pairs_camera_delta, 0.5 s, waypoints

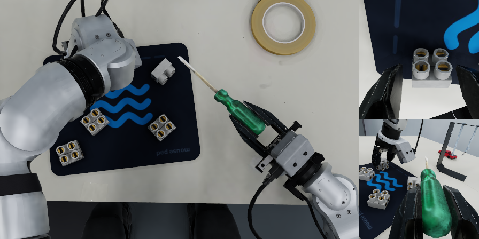R 93 -9 622, -73 -67 12, 67 -74 -3, 23. L -175 -63 712, -36 25 90, 35 93 -12, 55. Camera 728, 4 -14 -99

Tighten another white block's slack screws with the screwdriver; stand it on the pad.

R: position x=+0 y=+0 z=+0 rotation rx=+0.0 ry=+0.1 rz=+0.0 grip=-23 | L: position x=+0 y=+1 z=+0 rotation rx=-0.2 ry=+0.1 rz=+0.3 grip=-55
